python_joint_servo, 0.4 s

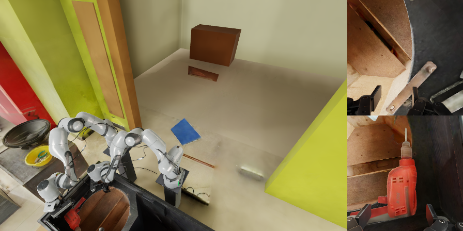R joints -27 34 34 -116 -22 147 -60, 618 -235 144, 8 13 -99, 98 -18 6, 89. L joints -93 53 35 -105 -43 135 9, 305 -164 17, -7 11 -99, -67 -75 -4, 55. Camera 617 687 1507, -66 -36 -66, -48 88 0
right.servo_j([-0.474, 0.598, 0.598, -2.018, -0.390, 2.573, -1.049])
right.gripper.move(0.089)
left.servo_j([-1.620, 0.931, 0.613, -1.838, -0.744, 2.356, 0.156])
left.gripper.move(0.055)

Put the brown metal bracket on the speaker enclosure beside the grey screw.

left.servo_j([-1.623, 0.888, 0.577, -1.892, -0.798, 2.430, 0.206])
left.gripper.move(0.054)
